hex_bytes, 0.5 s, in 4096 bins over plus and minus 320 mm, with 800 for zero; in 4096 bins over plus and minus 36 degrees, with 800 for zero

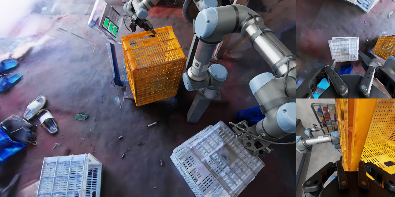R 49 1042 1056, 65 21 -73, -6 97 23, 45. L 402 793 193, 0 100 0, -54 0 84, 88. Camera 1749, 0 89 45, 100 0 0

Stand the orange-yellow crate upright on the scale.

8417A98777D98357F87E3800800800800800800000
